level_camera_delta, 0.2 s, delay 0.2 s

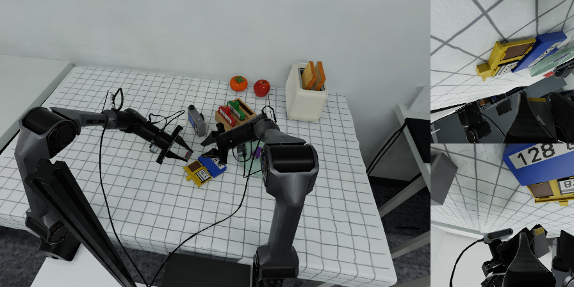R -30 664 499, -76 64 9, 6 20 -98, 38. L -94 686 495, 80 57 -20, 50 -44 75, 30. Camera 766, 0 78 62, 100 -1 0

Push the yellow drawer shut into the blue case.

R536522521503485459499 L503494501525519506470
